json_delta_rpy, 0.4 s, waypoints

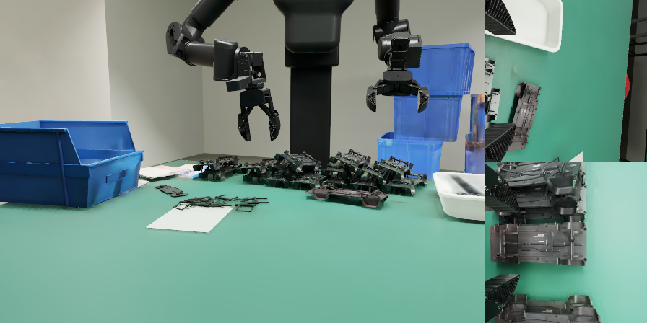R 140 -159 126, -6 12 -99, -38 -92 -9, 79. L 267 213 218, 80 -16 -58, -18 -98 2, 105. Camera 1393 -61 268, -98 -12 -17, -12 99 -1

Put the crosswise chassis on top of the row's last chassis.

{"done": true}
